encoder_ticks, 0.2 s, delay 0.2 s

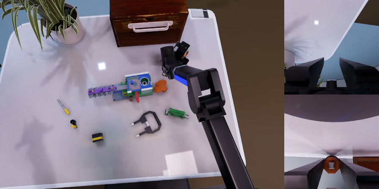R joints 6 171 125 8 45 33, 623 -312 15, 58 -63 -52, 73 69 -2, 30. L joints 24 141 123 -34 2 11, 564 531 228, 49 28 -83, -24 95 18, 36. Camera 206 -40 759, 30 -3 -95, -16 -99 -2
2116,3991,3469,2141,2556,2420,30,2320,3656,3452,1666,2073,2172,36

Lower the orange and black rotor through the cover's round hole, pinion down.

2129,3821,3413,1953,2407,2574,18,2320,3656,3452,1666,2073,2172,36
